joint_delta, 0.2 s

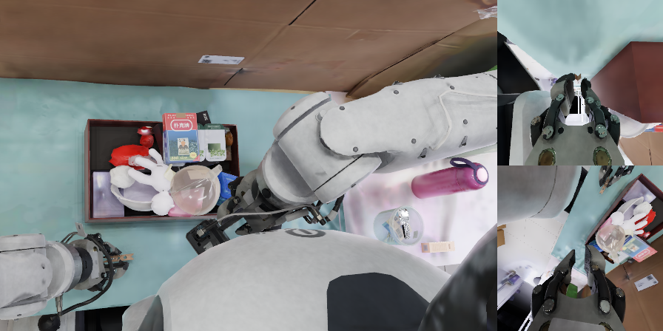R joints 16 -62 -18 -129 3 -21 69, 155 -47 299, -28 8 -96, 84 51 -20, 16. L joints 52 -33 15 -111 -110 1 13, 114 100 57, 3 -60 -80, 100 6 -1, 9. Camera 127 209 972, 15 -38 -91, -7 -92 37

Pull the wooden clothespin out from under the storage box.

R464559459460405544453501 L530466470511505497532491
